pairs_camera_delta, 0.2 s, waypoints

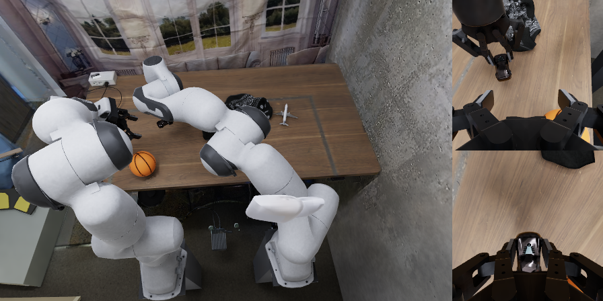R -266 -149 1233, -1 53 85, 51 73 -45, 35. L -370 -96 1115, 65 15 75, 32 84 -44, 85. Camera 1129, -1 -51 -86

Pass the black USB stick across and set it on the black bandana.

R: position x=+13 y=+6 z=-25 rotation rx=-0.2 ry=+2.6 rz=+8.1 grip=-34 | L: position x=+9 y=-25 z=+14 rotation rx=-3.1 ry=+0.8 rz=+4.7 grip=+1
